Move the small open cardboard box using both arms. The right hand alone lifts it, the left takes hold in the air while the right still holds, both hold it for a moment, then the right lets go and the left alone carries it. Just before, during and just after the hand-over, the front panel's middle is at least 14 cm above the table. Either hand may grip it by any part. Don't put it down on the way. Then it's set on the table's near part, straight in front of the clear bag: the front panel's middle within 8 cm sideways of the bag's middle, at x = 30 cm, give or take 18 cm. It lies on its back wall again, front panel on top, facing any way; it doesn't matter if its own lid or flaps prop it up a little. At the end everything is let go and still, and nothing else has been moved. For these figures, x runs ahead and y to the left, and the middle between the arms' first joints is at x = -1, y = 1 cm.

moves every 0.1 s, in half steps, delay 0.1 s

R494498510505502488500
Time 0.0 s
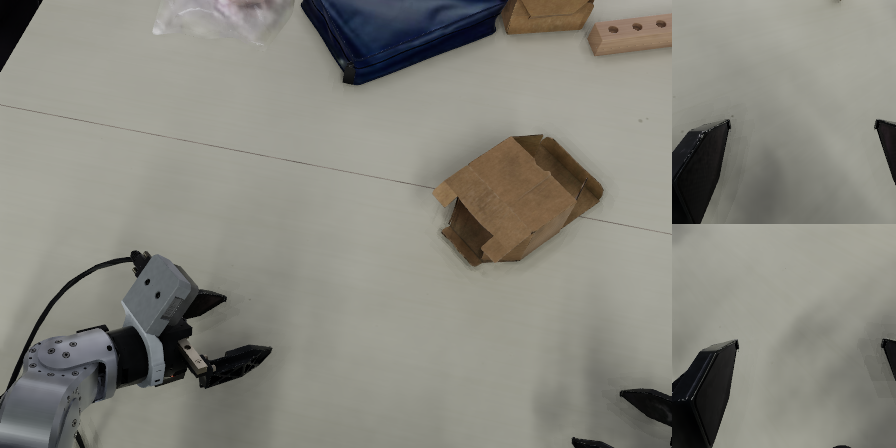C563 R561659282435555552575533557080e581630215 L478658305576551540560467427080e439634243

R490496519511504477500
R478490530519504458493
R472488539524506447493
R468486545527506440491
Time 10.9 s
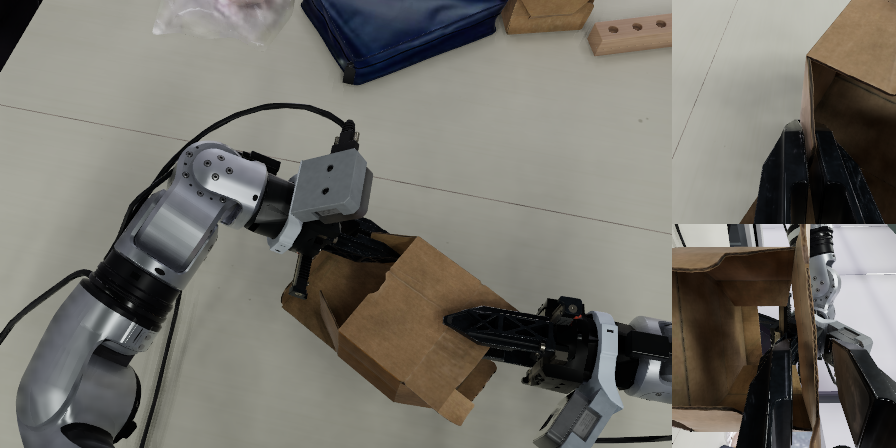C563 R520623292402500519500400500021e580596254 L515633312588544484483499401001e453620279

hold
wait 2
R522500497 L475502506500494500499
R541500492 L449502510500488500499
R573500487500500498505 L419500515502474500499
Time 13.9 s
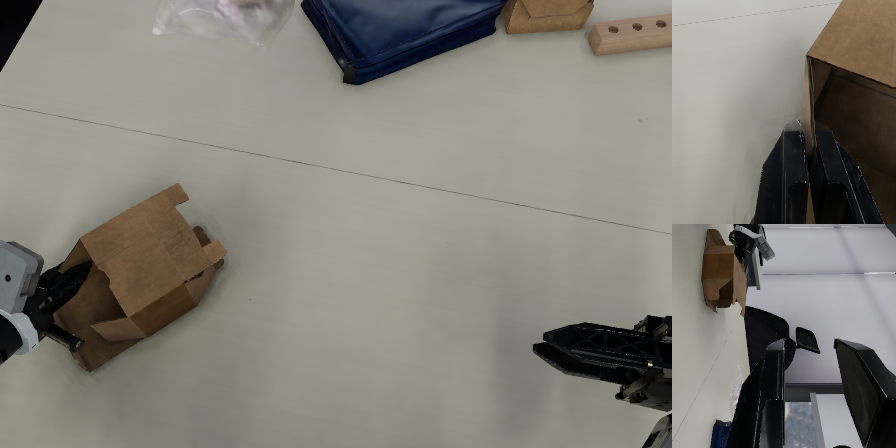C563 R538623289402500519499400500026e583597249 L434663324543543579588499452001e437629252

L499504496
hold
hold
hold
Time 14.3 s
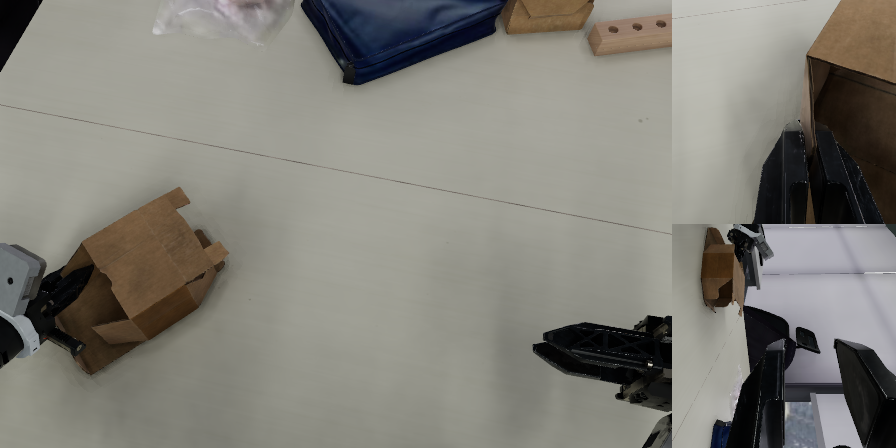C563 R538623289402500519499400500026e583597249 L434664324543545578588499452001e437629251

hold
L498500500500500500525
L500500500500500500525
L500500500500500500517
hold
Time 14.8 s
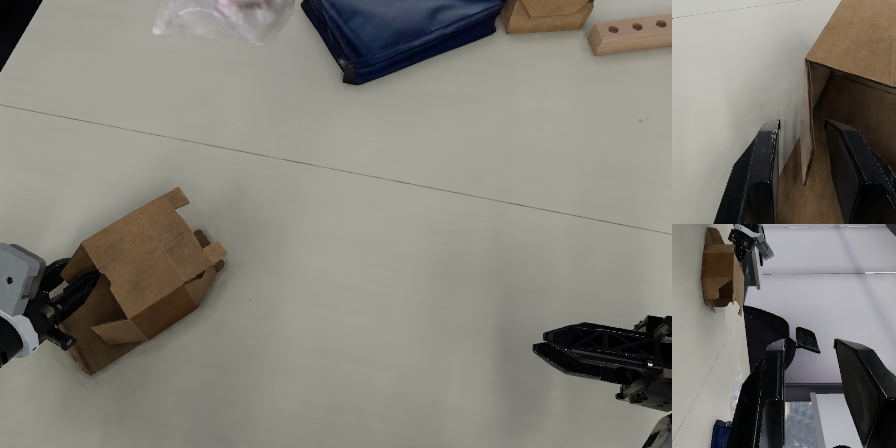C563 R538623289402500519499400500026e583597249 L434664324543545578588499452024e437629251

hold
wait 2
L490492486500500500505
L482484469500500500505
L472468453501500498509
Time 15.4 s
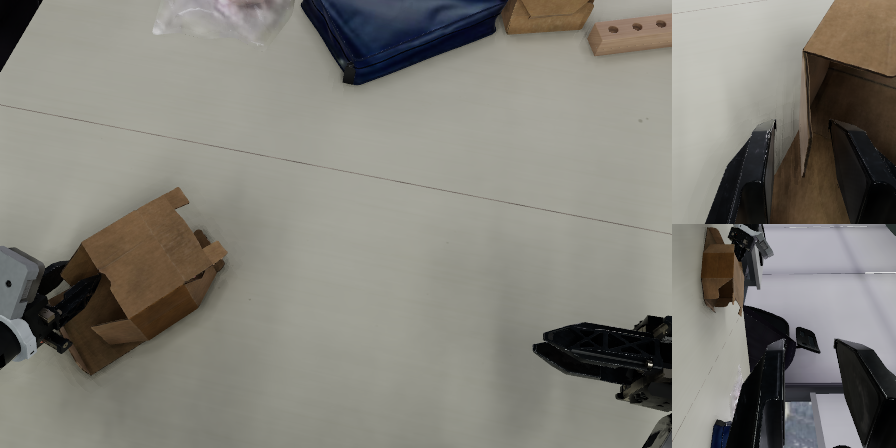C563 R538623289402500519499400500026e583597249 L433665322543547577588500452028e436628250

L471454449505500495507
L476454459507500496507
L481462472507498496500
L489472490507498496500
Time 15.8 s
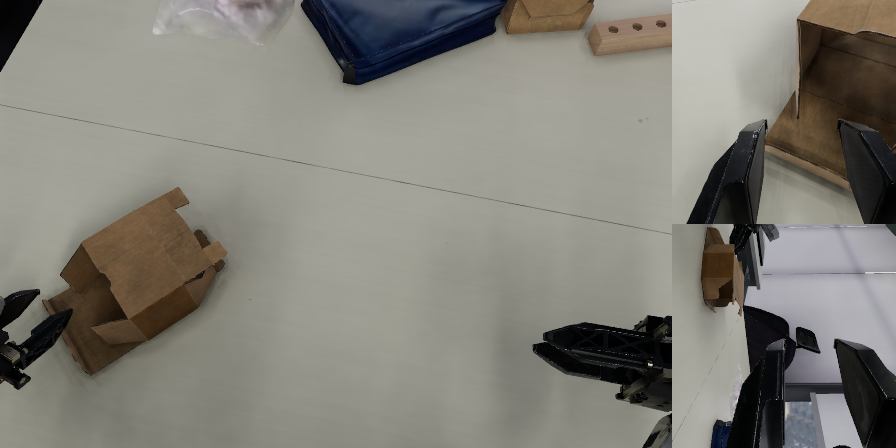C563 R538623289402500519499400500026e583597249 L428660312543548577587499451038e433624242

L493482498505498497500
L496488501
L496492501
L496494501
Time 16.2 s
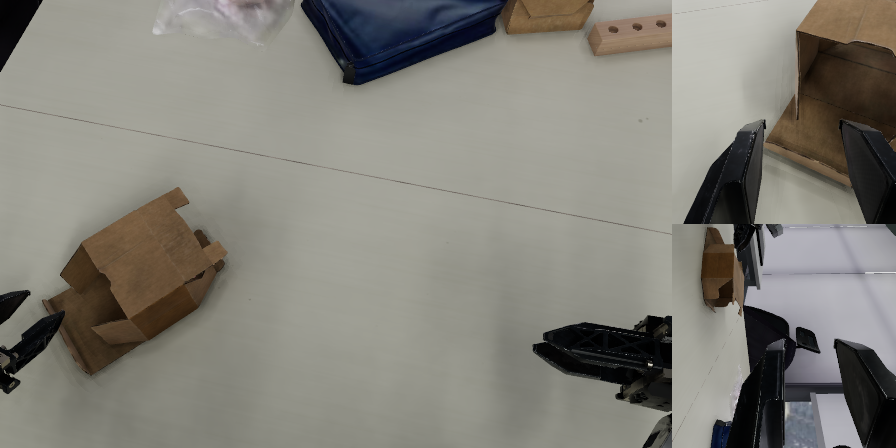C563 R538623289402500519499400500026e583597249 L427658311543546577587499451039e432623240

L496494501
L496496501
hold
hold
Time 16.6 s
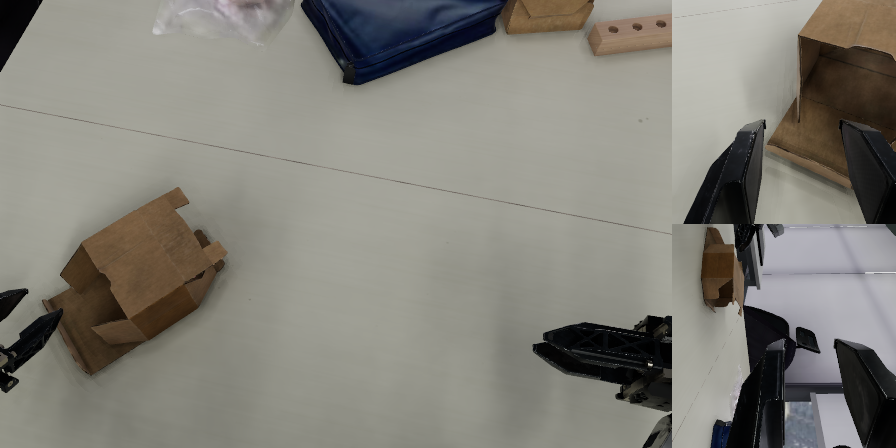C563 R538623289402500519499400500026e583597249 L427657311543545578588499452039e432623240

hold
hold
hold
hold
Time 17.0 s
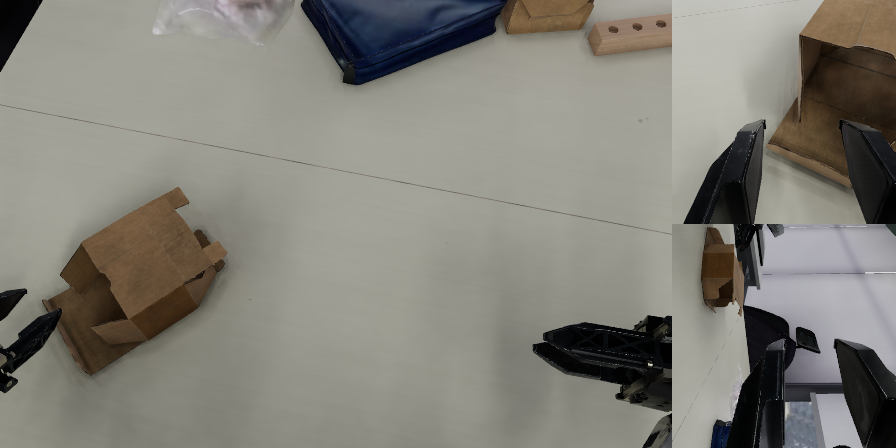C563 R538623289402500519499400500026e583597249 L427657311543545578588499452039e432623240

hold
hold
hold
hold
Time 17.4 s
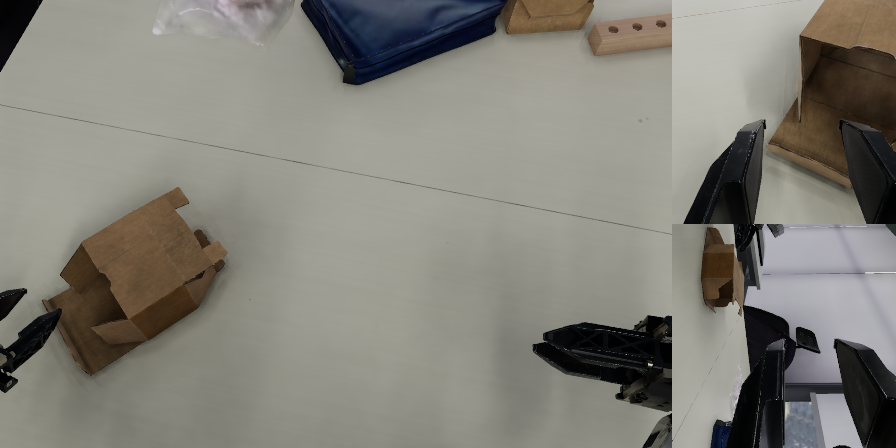C563 R538623289402500519499400500026e583597249 L427657311543545578588499452039e432623240

hold
hold
hold
hold
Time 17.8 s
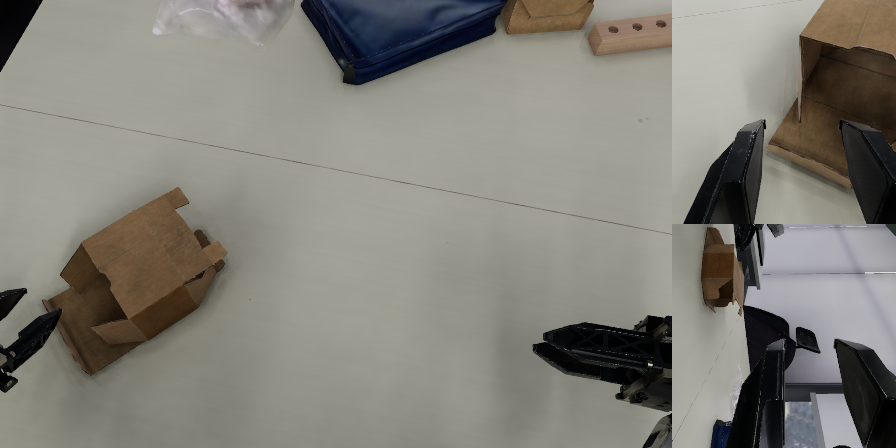C563 R538623289402501519499400500026e583597249 L427657311543545578588499452039e432623240

done
